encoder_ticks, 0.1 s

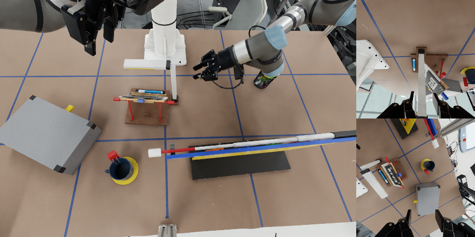R joints 56 -8 91 -157 107 -23, 550 -134 542, 5 -35 -94, 87 -44 21, 58. L joints -42 -110 -99 -160 -135 178, 385 131 247, -7 -77 -63, 100 -9 0, 46. Camera 849 3 804, -41 7 -91, 6 100 5
2682,1960,3087,263,3270,1787,58,1572,799,917,228,517,4072,46

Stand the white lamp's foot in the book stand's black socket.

done
